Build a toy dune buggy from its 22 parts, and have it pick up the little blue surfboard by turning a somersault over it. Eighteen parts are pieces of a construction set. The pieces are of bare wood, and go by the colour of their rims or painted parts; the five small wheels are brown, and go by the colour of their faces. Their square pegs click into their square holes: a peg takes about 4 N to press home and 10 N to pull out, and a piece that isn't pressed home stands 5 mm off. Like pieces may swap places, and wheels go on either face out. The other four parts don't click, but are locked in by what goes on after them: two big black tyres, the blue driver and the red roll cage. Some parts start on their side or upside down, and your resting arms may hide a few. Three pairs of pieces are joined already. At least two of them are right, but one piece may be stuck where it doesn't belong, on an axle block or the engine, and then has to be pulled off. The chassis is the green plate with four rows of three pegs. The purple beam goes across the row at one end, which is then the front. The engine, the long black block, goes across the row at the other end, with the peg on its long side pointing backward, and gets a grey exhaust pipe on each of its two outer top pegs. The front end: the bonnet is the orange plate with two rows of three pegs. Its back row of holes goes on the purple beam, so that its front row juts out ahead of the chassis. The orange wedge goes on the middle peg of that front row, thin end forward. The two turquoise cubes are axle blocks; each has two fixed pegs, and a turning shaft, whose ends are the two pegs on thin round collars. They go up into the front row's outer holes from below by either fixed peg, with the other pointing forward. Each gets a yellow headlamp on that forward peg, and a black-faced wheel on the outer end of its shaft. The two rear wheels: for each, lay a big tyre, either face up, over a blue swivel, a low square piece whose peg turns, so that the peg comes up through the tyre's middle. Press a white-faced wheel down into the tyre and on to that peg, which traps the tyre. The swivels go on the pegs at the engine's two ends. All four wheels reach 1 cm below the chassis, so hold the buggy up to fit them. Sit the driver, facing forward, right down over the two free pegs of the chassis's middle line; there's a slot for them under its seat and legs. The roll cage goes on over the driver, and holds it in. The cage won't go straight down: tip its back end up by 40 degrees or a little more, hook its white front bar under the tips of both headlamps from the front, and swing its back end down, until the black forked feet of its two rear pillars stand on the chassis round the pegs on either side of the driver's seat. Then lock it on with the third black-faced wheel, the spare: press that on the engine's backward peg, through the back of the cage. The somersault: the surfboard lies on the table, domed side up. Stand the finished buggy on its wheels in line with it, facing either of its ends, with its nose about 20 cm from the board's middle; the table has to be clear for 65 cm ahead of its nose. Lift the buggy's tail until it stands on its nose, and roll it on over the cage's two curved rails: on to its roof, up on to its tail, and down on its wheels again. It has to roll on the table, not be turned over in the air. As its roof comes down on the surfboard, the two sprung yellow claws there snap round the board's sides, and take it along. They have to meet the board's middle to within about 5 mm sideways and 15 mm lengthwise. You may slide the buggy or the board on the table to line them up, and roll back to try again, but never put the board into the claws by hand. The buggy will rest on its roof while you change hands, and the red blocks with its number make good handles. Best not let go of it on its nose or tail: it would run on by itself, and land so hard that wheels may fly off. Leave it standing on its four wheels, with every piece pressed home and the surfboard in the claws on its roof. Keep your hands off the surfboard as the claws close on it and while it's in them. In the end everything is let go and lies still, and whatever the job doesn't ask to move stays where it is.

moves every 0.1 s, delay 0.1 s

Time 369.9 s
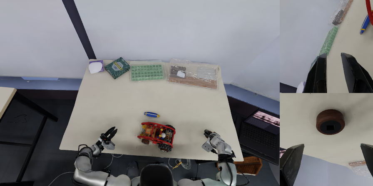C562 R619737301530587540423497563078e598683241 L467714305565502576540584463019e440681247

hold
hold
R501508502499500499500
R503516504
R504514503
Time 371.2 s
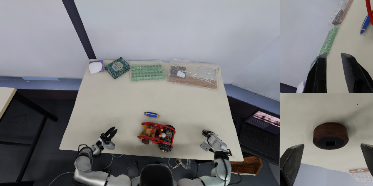C562 R620747303530587540422498562078e596689246 L467714305565502576540584463019e440681247

R503508501
R503506501
R502503500
R502501500
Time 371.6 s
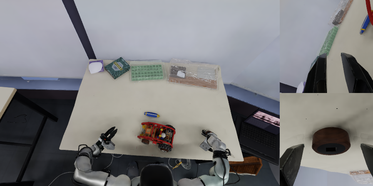C562 R621749304530587539422499563078e596691247 L467714305565502576540584463019e440681247

hold
hold
hold
hold
hold
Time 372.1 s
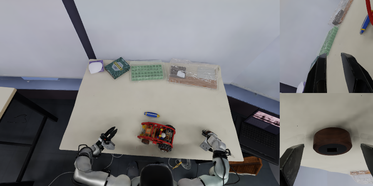C562 R621749303530587539422499562078e595691247 L467714305565502576540584463019e440681247

R500500500499500500460 L500500500500500500481
R500500500499500500460 L500500500500500500481
R500501499499500500474 L500500500500500500493
R500501499500500500488
